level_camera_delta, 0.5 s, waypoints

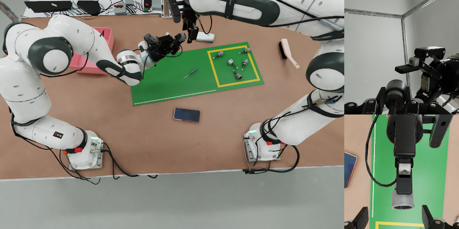R 75 631 595, -7 100 -3, -25 1 97, 76. L 46 653 600, 82 -54 18, -53 -84 -11, 32. Camera 1018, 1 95 31, 100 -1 0

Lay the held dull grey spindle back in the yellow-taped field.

R484510507502499498499 L500500500500500500468
